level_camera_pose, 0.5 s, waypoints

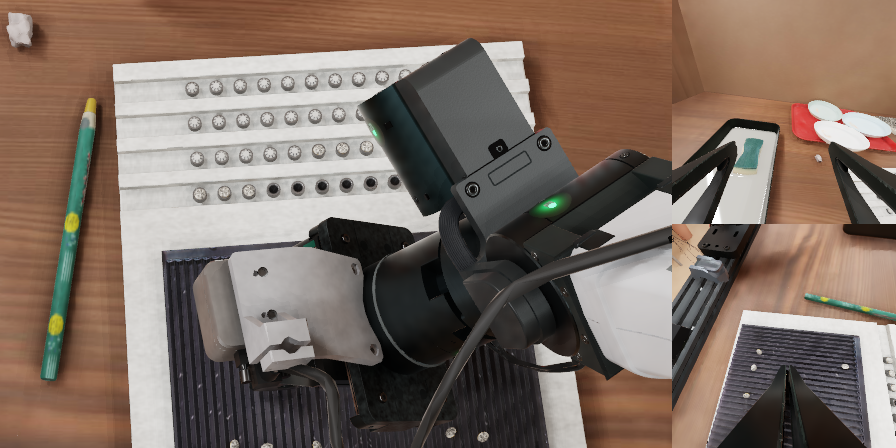R 18 690 154, -65 75 -16, -21 2 98, 5. L -254 552 242, -3 9 100, 99 -11 4, 95. Camera 730, 7 94 33, 100 -7 0
R504673288435575484479502598005 L436638311497509600599489504095

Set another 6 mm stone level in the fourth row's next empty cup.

R503666302459591491477499597001
